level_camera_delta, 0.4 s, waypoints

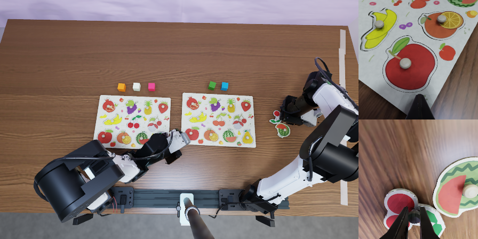R 420 773 242, 0 100 -1, -26 -1 -96, 11. L 23 776 144, 70 58 41, 50 0 -87, 0. Camera 795, 1 96 29, 100 -1 0

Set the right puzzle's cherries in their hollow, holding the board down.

R481452500501470500493 L489517493494499507500
